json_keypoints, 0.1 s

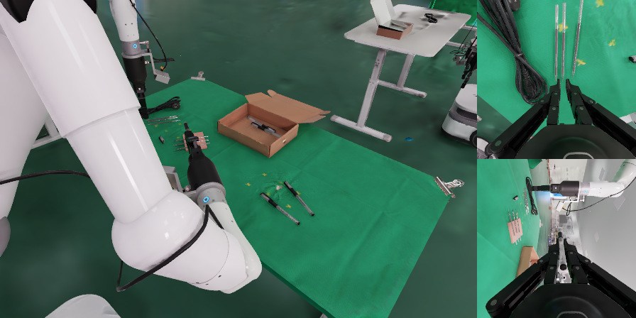R 294 -53 173, 50 87 0, 0 0 100, 8. L 395 342 33, -1 0 -100, -51 -86 1, 11. Camera -136 -627 663, 58 52 -63, 67 -74 0
{"right": {"points": [234.7, -156.9, 172.6, 294.4, -52.8, 158.6, 294.3, -52.7, 186.6]}, "left": {"points": [396.9, 342.3, 152.8, 387.5, 328.8, 32.9, 403.3, 355.3, 32.7]}}

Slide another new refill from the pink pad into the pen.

{"right": {"points": [234.8, -156.9, 172.6, 294.3, -52.7, 162.6, 294.3, -52.7, 182.6]}, "left": {"points": [410.8, 300.7, 163.1, 401.3, 286.1, 43.3, 417.8, 312.6, 42.8]}}
